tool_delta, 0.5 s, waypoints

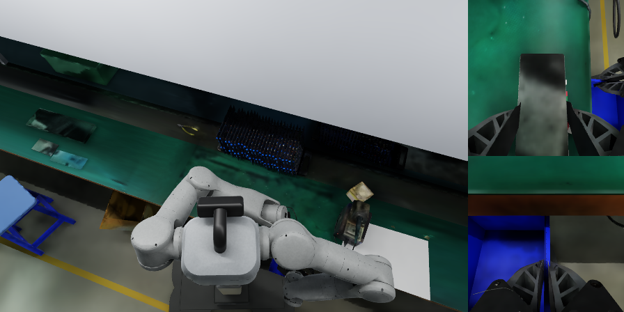R 255 1399 186, 17 87 46, 94 0 -34, 3. L 240 1310 298, 41 91 -10, -26 0 -97, 49. Camera 1333, -1 88 48, 100 2 0

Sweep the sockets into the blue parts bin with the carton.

R500500500500500500497 L498542499499500500482
